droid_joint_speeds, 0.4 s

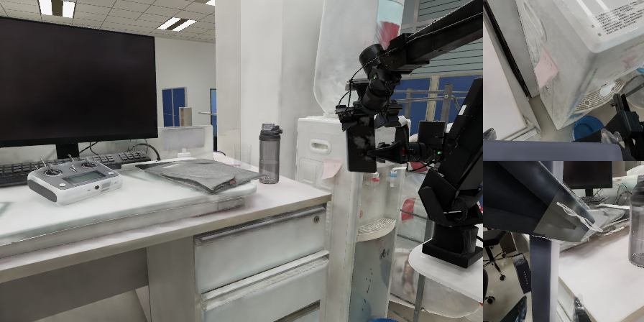R joints 57 117 47 71 -4 10, 276 141 133, 49 87 0, 86 -48 -18, 35. L joints -23 63 54 -30 7 5, 304 152 200, 61 -41 -68, -52 -85 5, 78. Camera -187 859 278, 82 -54 -21, -55 -84 0

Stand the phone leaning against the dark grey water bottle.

[0.00, -0.01, 0.00, -0.01, 0.01, 0.00, 0.45, 0.00, 0.00, 0.01, -0.01, -0.02, 0.02, 0.58]
